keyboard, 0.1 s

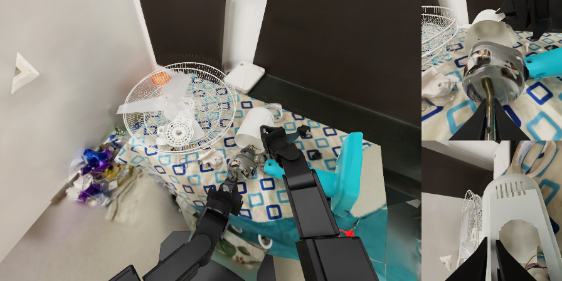R 180 536 355, -26 38 89, 39 88 -26, 9. L 73 586 189, 43 34 84, 90 -3 -44, 9. Base. Camera 655, 0 87 50, 100 0 0

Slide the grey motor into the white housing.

R> x9 L> a1 f2 w2 x9
